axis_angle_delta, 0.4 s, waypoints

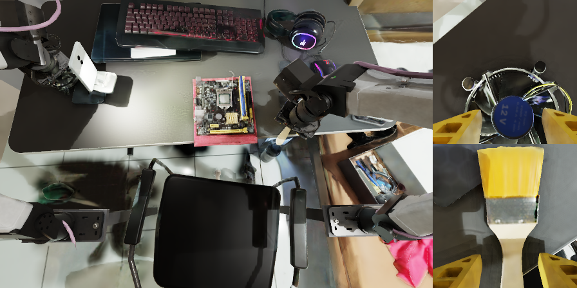R 272 -227 22, 16 -9 -98, -59 -80 -2, 46. L 443 480 68, 43 49 -76, 75 -66 0, 48. Camera 58 2 552, 28 -1 -96, -2 -100 0

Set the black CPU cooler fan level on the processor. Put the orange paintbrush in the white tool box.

right position: -0.2 -0.2 -1.2; rotation: -0.43 0.89 -0.16 1.1; gripper: 4.7
left position: 0.2 0.1 -0.3; rotation: -0.69 -0.25 -0.68 1.4; gripper: 4.8
